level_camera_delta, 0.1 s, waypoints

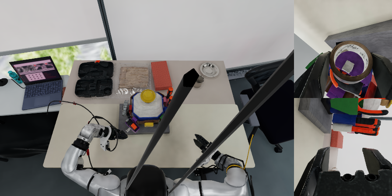R 246 831 239, -62 21 75, -14 -98 16, 45. L -123 864 267, 69 72 10, -61 50 62, 46. Camera 981, 0 87 49, 100 0 0

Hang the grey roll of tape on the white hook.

R501499500500500501499 L515499513500499500454
